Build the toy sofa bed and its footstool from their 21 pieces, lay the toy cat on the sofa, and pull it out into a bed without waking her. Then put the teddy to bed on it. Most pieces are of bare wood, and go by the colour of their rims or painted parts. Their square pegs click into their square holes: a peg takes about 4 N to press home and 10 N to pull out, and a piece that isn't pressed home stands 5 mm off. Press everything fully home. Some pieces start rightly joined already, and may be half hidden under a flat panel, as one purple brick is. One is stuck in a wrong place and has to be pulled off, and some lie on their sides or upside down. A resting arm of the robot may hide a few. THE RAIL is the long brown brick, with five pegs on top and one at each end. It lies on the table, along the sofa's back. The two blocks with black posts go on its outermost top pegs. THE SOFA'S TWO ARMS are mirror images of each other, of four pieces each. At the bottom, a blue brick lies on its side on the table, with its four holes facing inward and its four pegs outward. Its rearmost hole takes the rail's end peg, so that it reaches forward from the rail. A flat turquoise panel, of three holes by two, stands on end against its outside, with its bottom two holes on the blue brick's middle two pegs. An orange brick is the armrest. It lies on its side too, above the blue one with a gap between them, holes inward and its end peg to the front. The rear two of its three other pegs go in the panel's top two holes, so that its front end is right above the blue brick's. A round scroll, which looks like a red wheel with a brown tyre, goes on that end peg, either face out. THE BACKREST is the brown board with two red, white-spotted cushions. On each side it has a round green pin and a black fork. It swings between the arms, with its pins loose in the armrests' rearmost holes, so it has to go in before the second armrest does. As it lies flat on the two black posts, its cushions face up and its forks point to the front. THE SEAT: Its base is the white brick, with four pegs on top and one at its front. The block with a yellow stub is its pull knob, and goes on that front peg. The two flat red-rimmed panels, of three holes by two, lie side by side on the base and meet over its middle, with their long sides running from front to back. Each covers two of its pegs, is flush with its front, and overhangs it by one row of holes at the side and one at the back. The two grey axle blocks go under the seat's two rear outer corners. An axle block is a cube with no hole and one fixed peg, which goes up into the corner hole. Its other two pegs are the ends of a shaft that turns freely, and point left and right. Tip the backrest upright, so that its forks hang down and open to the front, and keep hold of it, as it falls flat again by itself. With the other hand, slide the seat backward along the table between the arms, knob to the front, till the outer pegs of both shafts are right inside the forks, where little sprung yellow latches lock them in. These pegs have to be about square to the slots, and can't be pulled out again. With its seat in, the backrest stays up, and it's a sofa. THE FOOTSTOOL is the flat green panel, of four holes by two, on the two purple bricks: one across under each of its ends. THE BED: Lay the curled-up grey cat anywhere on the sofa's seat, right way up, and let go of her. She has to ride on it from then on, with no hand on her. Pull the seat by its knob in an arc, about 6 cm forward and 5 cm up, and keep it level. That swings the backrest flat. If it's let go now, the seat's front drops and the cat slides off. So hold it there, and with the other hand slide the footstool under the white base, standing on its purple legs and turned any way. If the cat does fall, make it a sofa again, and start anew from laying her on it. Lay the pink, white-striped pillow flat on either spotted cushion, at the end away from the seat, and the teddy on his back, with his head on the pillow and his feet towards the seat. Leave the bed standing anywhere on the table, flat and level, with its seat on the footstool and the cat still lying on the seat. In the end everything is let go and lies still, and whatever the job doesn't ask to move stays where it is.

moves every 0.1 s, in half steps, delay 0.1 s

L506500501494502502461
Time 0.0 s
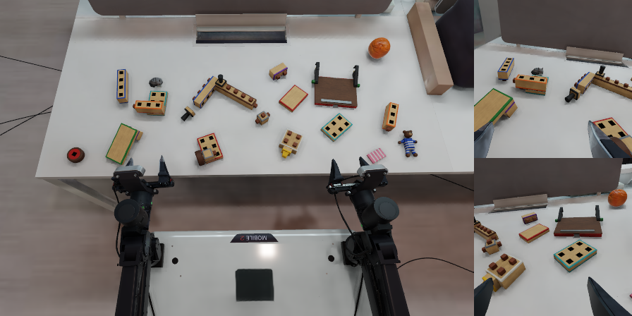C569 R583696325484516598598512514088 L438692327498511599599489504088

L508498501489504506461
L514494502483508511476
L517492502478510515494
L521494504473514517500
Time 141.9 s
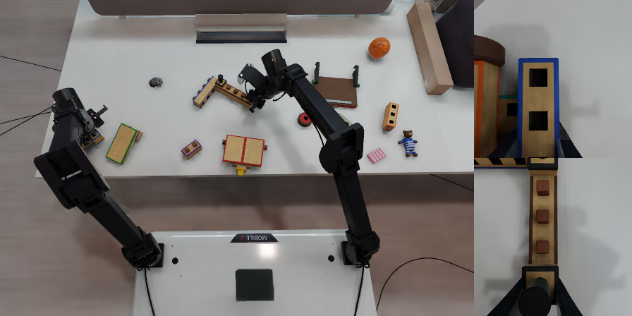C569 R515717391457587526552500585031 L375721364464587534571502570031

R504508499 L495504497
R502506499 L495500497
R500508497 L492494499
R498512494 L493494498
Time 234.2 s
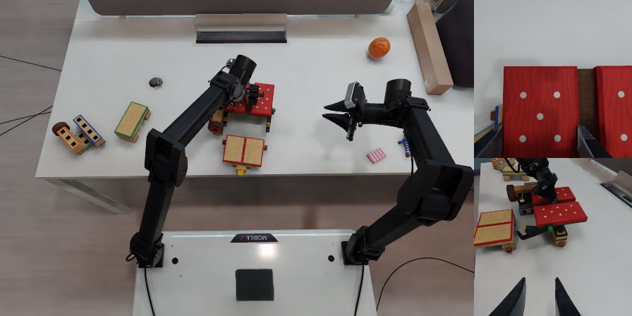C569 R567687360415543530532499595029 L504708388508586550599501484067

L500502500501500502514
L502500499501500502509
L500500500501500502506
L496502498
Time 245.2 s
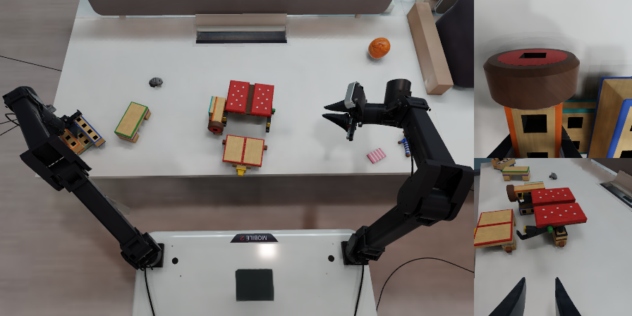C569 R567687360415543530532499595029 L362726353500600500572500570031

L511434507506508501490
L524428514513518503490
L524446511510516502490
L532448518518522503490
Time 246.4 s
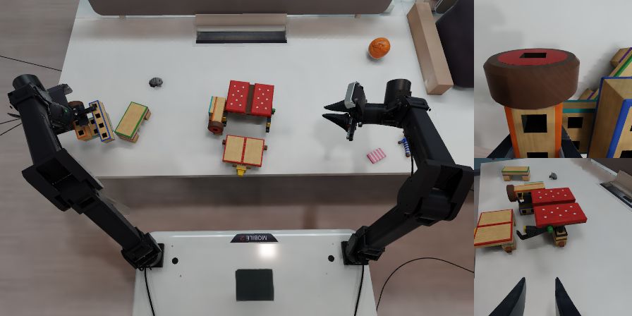C569 R567687360415543530532499595029 L383703357499595530595491529031

L559464516529538510490
L561466512529540510490
L563466511529540510490
L564466513529540510490
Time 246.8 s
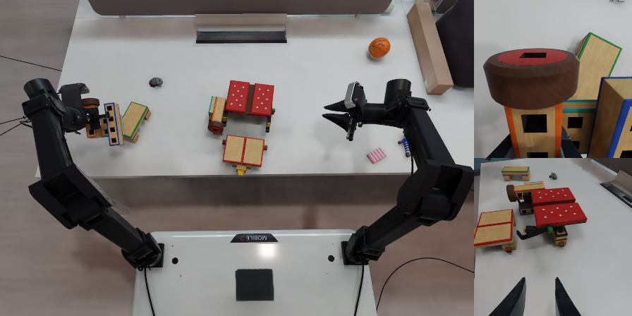C569 R567687360415543530532499595029 L395698357503590543600494505031

L565466514528540509490
L565466514528540509490
L565468514528540509490
L567466513526542507490
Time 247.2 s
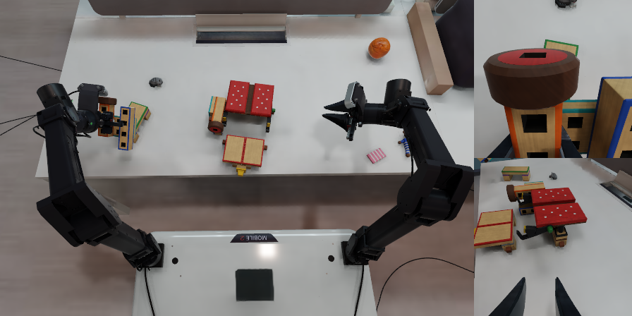C569 R567687360415543530532499595029 L407694357510585552598501480031

L568466514526542507490
L570464513525542506490
L568464512525542506490
L570464510527542504490
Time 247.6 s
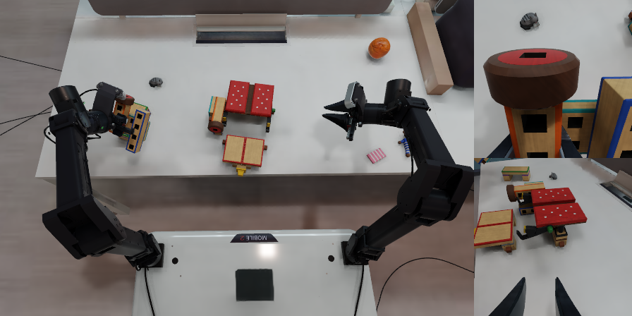C569 R567687360415543530532499595029 L419690357520579558590509457031

L571464512527544504490
L571464512527544504490
L572464509527542504490
L570464508527542504490
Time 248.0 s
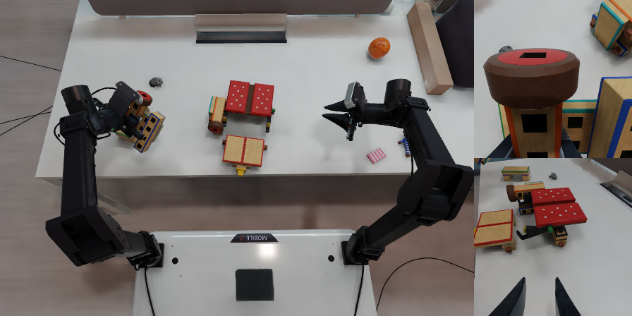C569 R567687360415543530532499595029 L432687358532573560576518437031

L570464508528542503490
L570466508530542502490
L572466506530540502490
L572466506530540502490
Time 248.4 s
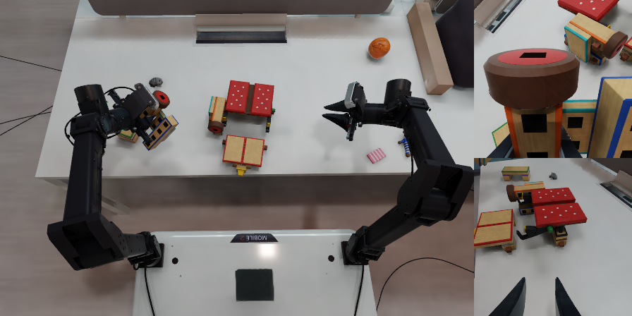C569 R567687360415543530532499595029 L444683358545567560557530424031

L571466505530540502490
L572468504530542502490
L572466504531542501490
L574468502533540499490
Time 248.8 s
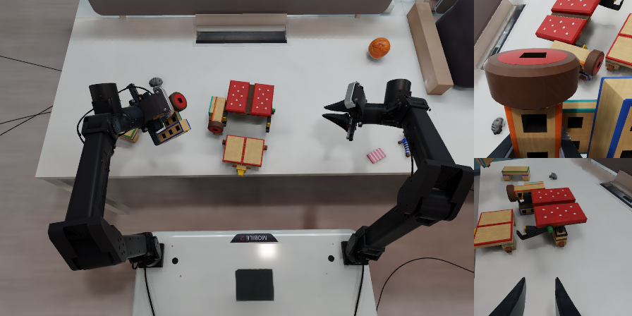C569 R567687360415543530532499595029 L457680358557560556537543417031

L574470502533540499490
L574470502533540499490
L572470501532540498490
L573472498532540498490
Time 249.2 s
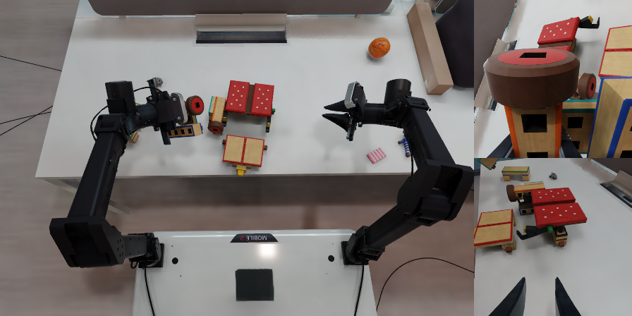C569 R567687360415543530532499595029 L469677357568553551516557420031

L573472498533538496490
R500500500500500500540 L573470498535538495490
R500500500500500500540 L572472496533540494490
R500500500500500500538 L573478495532538495490
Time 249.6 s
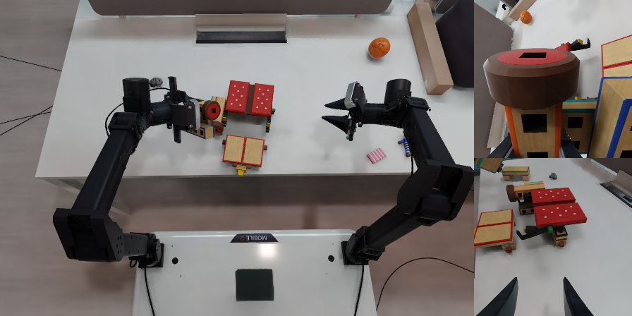C569 R567687360415543530532499595053 L482675356578545543498570429031

R500500500500500500519 L572478496533538494490
R500500500500500500507 L571474499538538493490
L572474501538538493490
R480498501498494501500 L572476501537538491490
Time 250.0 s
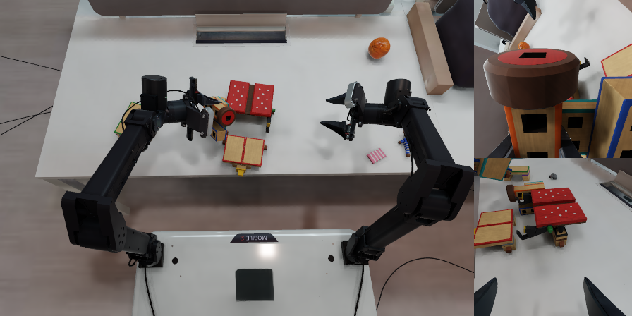C569 R567687360415543530532499595081 L494676355587539532484581443031

R459496500500488503500 L571478499537538488490
R436494497499480506500 L567480497535534490490
R426490498500478510500 L563480495535532490490
R441490496499482508500 L549478497528526490490
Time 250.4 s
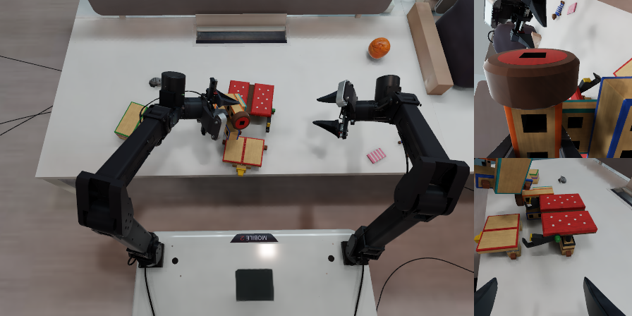C569 R559686360412542522524499597081 L507676355593532520477590463031

R442490498499484508500 L543480496525524490490
R433488497499482508500 L545480495524524488490
R427488495499478508500 L548482492526526487490
R453490496499486506500 L532480492518518491490
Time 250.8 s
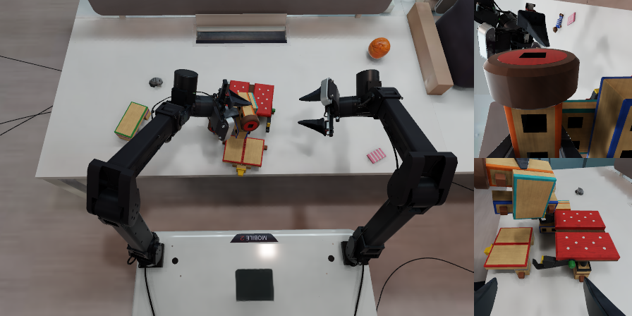C569 R546685359408538511512500599081 L514677355596527511476594477031

R463494496499490506500 L528480493518516491490
R461496496499490506500 L529480492518516491490
R456496497499490506500 L531484491518518491490
R463494496499490506500 L527484491515516490490
